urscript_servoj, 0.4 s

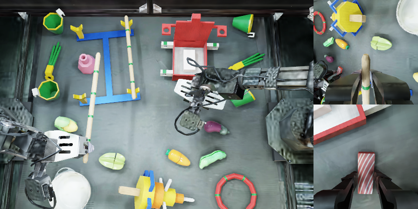R joints -17 9 33 1 47 -84, 97 -154 17, 1 0 -100, -38 -92 0, 26. L joints -20 -23 34 10 52 69, -76 147 206, -3 -48 -88, 5 88 -48, 9. Camera -151 -21 908, 26 0 -97, 0 -100 0
servoj([-0.2953, 0.1611, 0.5683, 0.0138, 0.8228, -1.4631]) # right
rq_move(148) # right
servoj([-0.3425, -0.4085, 0.5926, 0.1760, 0.9137, 1.1983]) # left
rq_move(218) # left

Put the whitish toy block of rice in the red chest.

servoj([-0.2953, 0.0738, 0.5178, 0.0134, 0.9520, -1.4614]) # right
rq_move(255) # right
rq_move(255) # left
